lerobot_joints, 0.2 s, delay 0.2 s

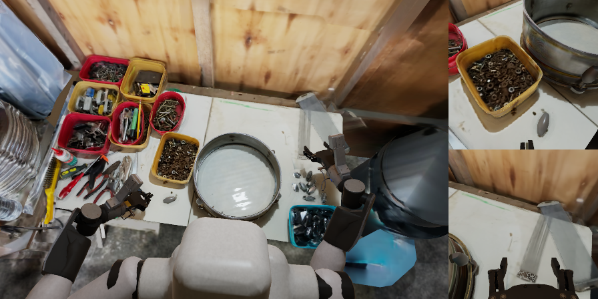R joints -6 14 25 -116 -12 52 50, 468 -320 159, 80 22 -56, 26 -96 -1, 70. L joints 70 54 -38 -124 -30 20 -37, 264 305 83, 46 -46 -76, -71 -71 0, 4. Camera 57 19 1159, 36 1 -93, 5 -100 1
{"right_j1.pos": -5.7, "right_j2.pos": 13.9, "right_j3.pos": 25.0, "right_j4.pos": -116.3, "right_j5.pos": -12.0, "right_j6.pos": 51.6, "right_j7.pos": 50.0, "right_grip.pos": 100, "left_j1.pos": 69.7, "left_j2.pos": 53.9, "left_j3.pos": -38.4, "left_j4.pos": -124.0, "left_j5.pos": -30.4, "left_j6.pos": 19.9, "left_j7.pos": -36.8, "left_grip.pos": 6}

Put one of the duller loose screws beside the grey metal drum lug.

{"right_j1.pos": -5.7, "right_j2.pos": 13.9, "right_j3.pos": 25.0, "right_j4.pos": -116.3, "right_j5.pos": -12.0, "right_j6.pos": 51.6, "right_j7.pos": 50.0, "right_grip.pos": 100, "left_j1.pos": 70.5, "left_j2.pos": 56.6, "left_j3.pos": -34.2, "left_j4.pos": -125.1, "left_j5.pos": -26.7, "left_j6.pos": 16.1, "left_j7.pos": -37.6, "left_grip.pos": 0}
